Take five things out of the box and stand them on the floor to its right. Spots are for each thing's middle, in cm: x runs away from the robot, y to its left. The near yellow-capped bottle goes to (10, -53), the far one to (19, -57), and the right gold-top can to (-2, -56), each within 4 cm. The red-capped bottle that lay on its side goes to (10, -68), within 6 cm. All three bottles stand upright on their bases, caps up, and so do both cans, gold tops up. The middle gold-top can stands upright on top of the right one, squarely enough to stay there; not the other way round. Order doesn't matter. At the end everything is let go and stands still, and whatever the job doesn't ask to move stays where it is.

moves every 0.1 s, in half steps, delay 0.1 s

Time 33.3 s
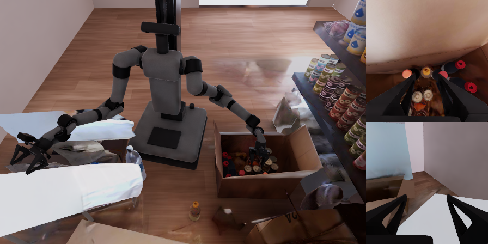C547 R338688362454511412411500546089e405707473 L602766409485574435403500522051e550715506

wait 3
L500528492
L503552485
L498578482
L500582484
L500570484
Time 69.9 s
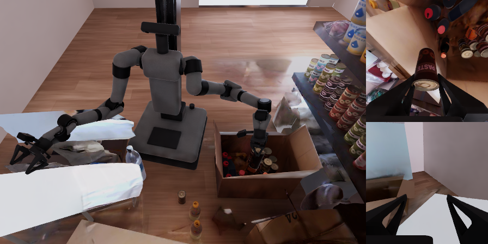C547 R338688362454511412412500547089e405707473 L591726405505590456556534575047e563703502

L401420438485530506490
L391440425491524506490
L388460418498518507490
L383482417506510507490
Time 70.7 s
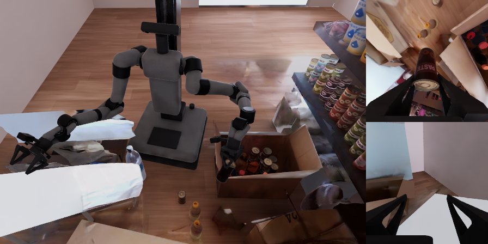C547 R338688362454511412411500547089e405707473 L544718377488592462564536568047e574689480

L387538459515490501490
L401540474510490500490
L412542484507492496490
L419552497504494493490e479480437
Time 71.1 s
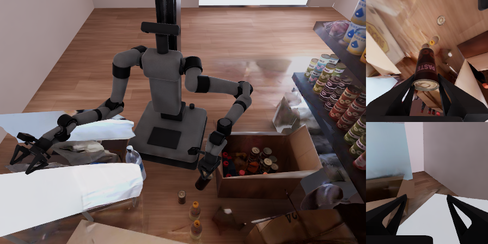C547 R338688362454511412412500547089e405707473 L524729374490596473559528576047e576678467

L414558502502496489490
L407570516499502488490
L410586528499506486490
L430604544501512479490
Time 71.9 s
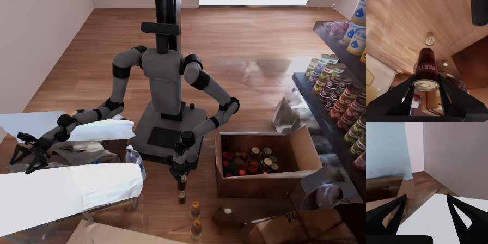C547 R338688362454511412412500547089e405707473 L499767390514597479572504569047e560695458

L485556514502506489490
L490532509501504496490
L493514506
L496502499
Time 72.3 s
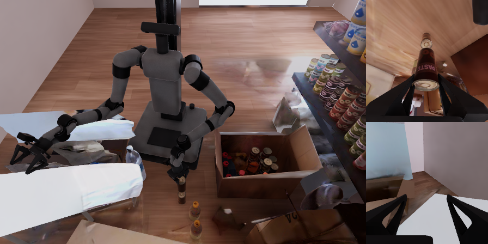C547 R338688362454511412412500547089e405707473 L497776393520596479575499566047e555699459

L496502499
L496502499
L496502499
L496502499
L496502499
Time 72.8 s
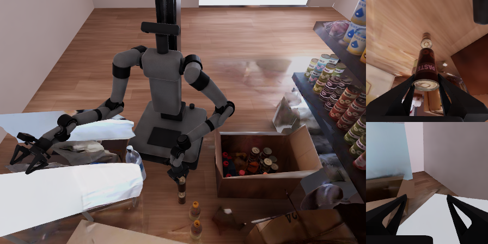C547 R338688362454511412412500547089e405707473 L497775392520596479575499566047e555699459

hold
hold
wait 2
L504526499
L508550500
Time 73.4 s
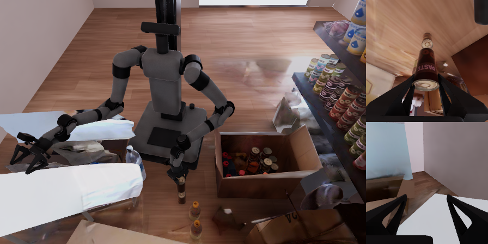C547 R338688362454511412412500547089e405707473 L496776392519596477575501566047e554700459

L511566502
L507568504
L500552500
L500540500
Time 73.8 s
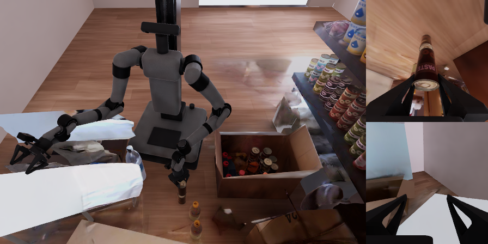C547 R338688362454511412412500547089e405707473 L498788393520596478575499566047e551704460

L499526496
L499522496
L501512498
L503504497
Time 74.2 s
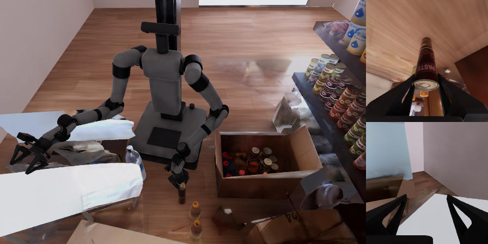C547 R338688362454511412412500547089e405707473 L497793392519596478575500566047e549706460

L506504499
L506504499
L506502499
L506504499
L506504499
L504504499
L502504501
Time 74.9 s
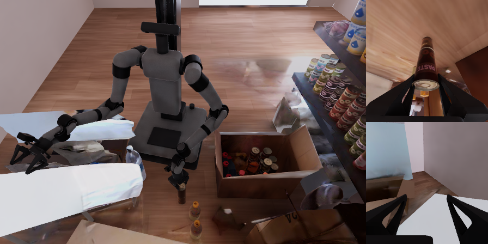C547 R338688362454511412412500547089e405707473 L498793392519596478575500566047e549706460

L502504501
L502502501
L502502501
hold
L502502501500500498520
L502502501500500498520
L500502502502500500519
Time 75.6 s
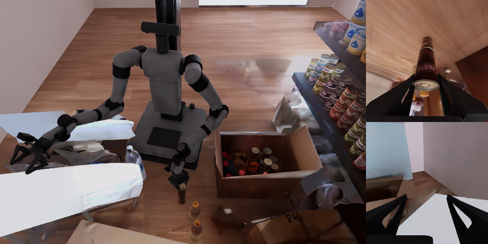C547 R338688362454511412412500547089e405707473 L498793392520596478575500566063e549706460

hold
L498478500
L498458500
L499420494499498502500
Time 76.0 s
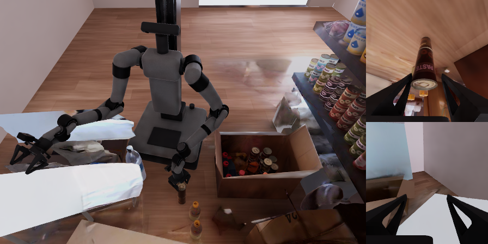C547 R338688362454511412412500547089e405707473 L498790393519596479575499566065e551704460

L506394492501494504500
L525384475505480519500
L545388458508466533500
L561404454510460535500
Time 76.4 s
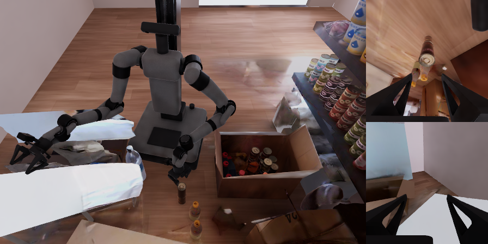C547 R338688362454511412412500547089e405707473 L501768388509599485565506576065e559695459

L552422469510460535500e551436498
L550434478510460535500e545442506
L556434476510458533500
L559432471508454531493
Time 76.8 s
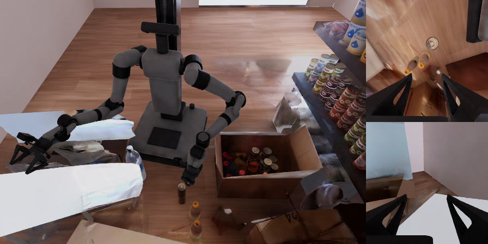C547 R338688362454511412412500547089e405707473 L512751381486599492537513592065e569684460

L556442484511454530493
L557452497513454528492
L561452498510452524500
L564462509511450520494
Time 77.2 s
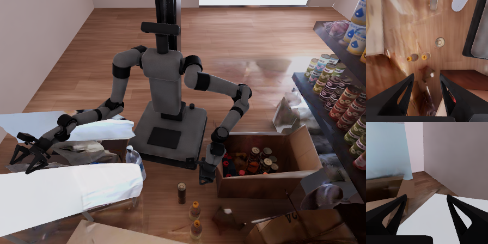C547 R338688362454511412412500547089e405707473 L524736376468594490500511599055e574679465

L565472521513450520500e512518551
L567486537514450517494e504538561
L569494547514448515500
L567512558516446515494
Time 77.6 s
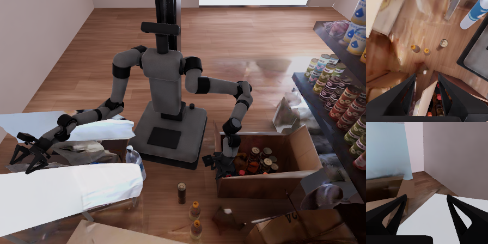C547 R338688362454511412412500547089e405707473 L540729380464591482462504593047e576683475

L567524564518446514500
L567552574521448511500
L568572578523450511500
L566596585527454510500
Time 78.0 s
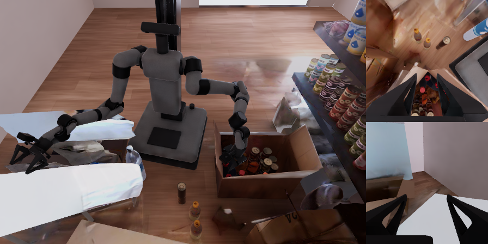C547 R338688362454511412412500547089e405707473 L552734390464591480435491575044e574691485

L569604582528454506500
L568604578527458502500
L560608580529462501500
L556610587529462501500
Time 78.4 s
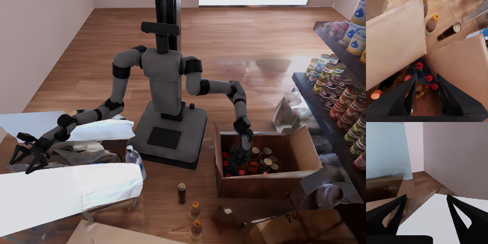C547 R338688362454511412412500547089e405707473 L567756408465593488415474546044e571697495

L552606588529464499500
L547602594528466497500
L544600598528466495500
L540592606529466493500
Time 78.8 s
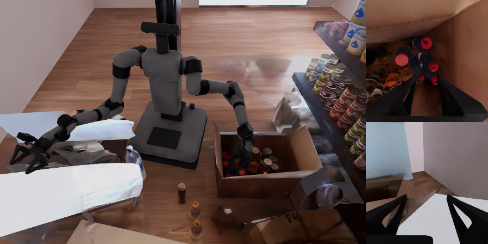C547 R338688362454511412412500547089e405707473 L576774423468595497407469521044e568701498

L535586611529466491500
L528570600527470491500
L522560591525474492500
L515544570519480493500
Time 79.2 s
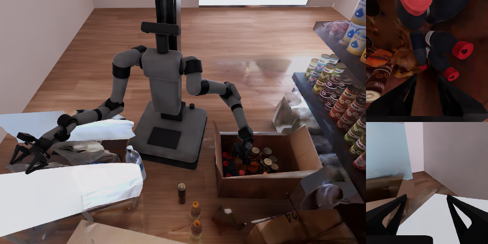C547 R338688362454511412412500547089e405707473 L584791446473596510404473492044e564705502

L512534557515484494500
L506520532509492496500
L501510512
hold
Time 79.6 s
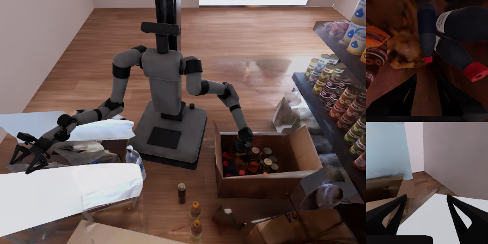C547 R338688362454511412412500547089e405707473 L585795454474595515404476483044e562707503

hold
hold
hold
hold
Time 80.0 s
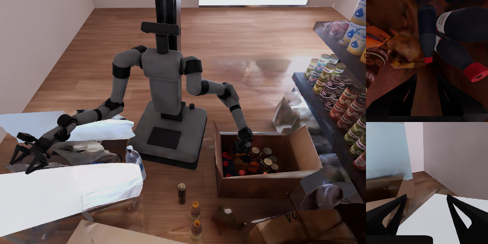C547 R338688362454511412412500547089e405707473 L585795453474595515404477483044e562707503

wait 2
L486530510500494498500
L474558519500490498500
L462580523500492502500
L471584517
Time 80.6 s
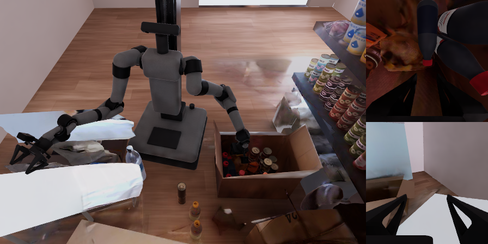C547 R338688362454511412412500547089e405707473 L582802455475596514404479480044e558711503

L481568505499498502495
L485550497499500502495
L493536498498500500495
L494530499
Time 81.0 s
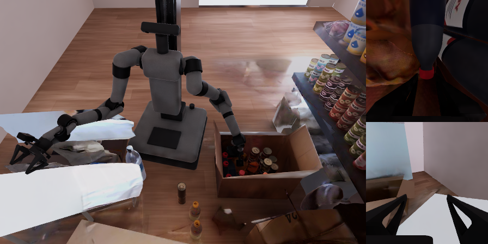C547 R338688362454511412412500547089e405707473 L579815458475596515405478479038e552715500

L494520501498500500495
L492510500498500500495
L490508500499500502495
L492506502499500502495
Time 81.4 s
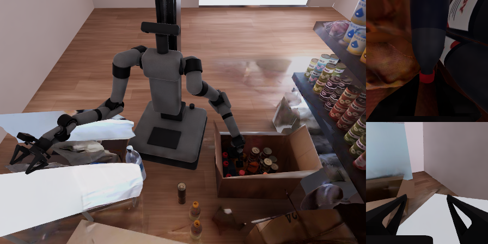C547 R338688362454511412412500547089e405707473 L579817458475596514405479478032e551716498

L494504501499502502495
L494504501499502502495
L498488500500504500508
L500472500501506496500
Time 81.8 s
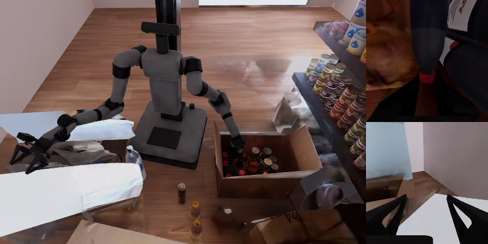C547 R338688362454511412412500547089e405707473 L578817457475596514404478480031e551716500

L507452496498506492500
L514440490493504489500
L520436481488502484500
L523436474483502481500
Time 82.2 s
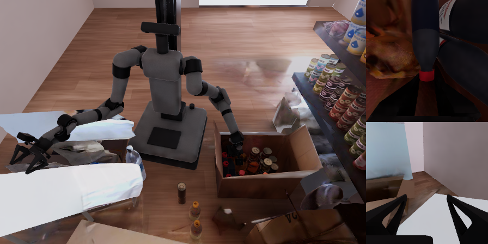C547 R338688362454511412412500547089e405707473 L579806455483598510402484484031e551715506

L526448461476506479500
L524460455476508479500
L520474456477512483500
L521478458476514485500
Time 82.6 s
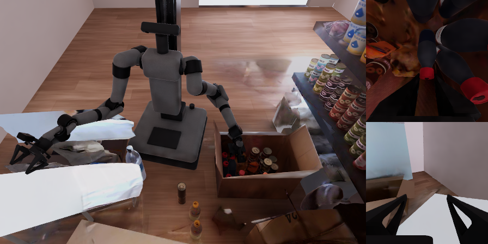C547 R338688362454511412412500547089e405707473 L581799446494600495401493492031e548715513

L521486466474516488500
L516492473475514490500
L513494476476514493500
L509496479476514495500
